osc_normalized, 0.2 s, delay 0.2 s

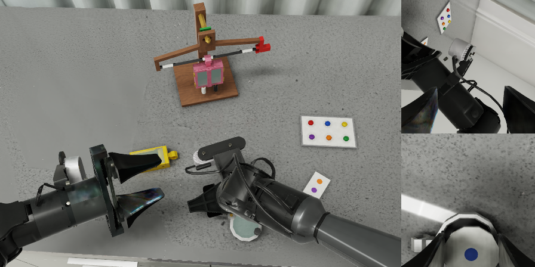R 225 -14 36, 27 10 -96, 31 -95 -1, 44. L 195 107 190, 46 -86 -23, 50 4 86, 57. Camera -1 -5 715, 46 7 -88, 6 -100 -4

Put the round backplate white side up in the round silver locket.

[-0.002, 0.001, 0.000, 0.000, 0.000, 0.000, 0.22, 0.000, 0.000, 0.000, 0.000, 0.000, 0.000, -0.15]
